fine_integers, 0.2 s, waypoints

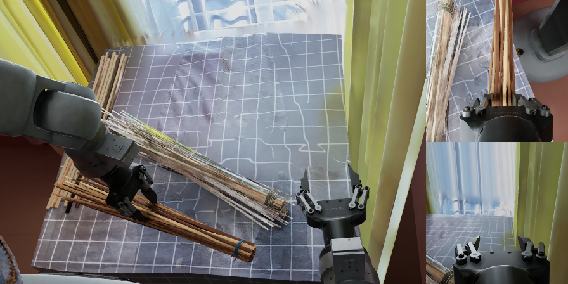R 407 -191 166, 97 12 -22, 12 -99 0, 72. L 340 150 112, -6 -14 -99, -95 32 1, 38. Camera -11 -189 858, 55 25 -79, 13 -97 -21
40733,-19051,16579,-23961,-1417,-19101,7171,34005,15015,11188,17631,-24404,1147,3759

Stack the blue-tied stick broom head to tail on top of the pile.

40726,-19032,16586,-23964,-1412,-19089,7168,37027,15143,11725,12726,-27243,861,0
